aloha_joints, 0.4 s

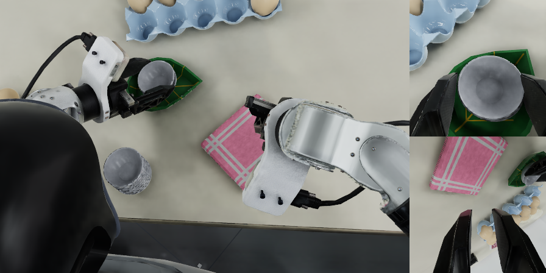R joints -34 -60 19 -34 -31 -25 70, 250 -88 107, 40 42 -81, 15 85 51, 19. L joints -33 40 -14 3 -26 33 -28, 355 98 32, 62 -60 -51, -69 -72 1, 56. Camera -17 -195 727, 36 27 -89, 12 -96 -24
[-0.577, 0.697, -0.247, 0.049, -0.446, 0.573, -0.492, 0.68, -0.593, -1.050, 0.337, -0.599, -0.537, -0.436, 1.219, 0.23]

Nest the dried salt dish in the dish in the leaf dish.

[-0.579, 0.698, -0.257, 0.045, -0.442, 0.583, -0.493, 0.83, -0.593, -1.050, 0.337, -0.599, -0.537, -0.436, 1.219, 0.24]
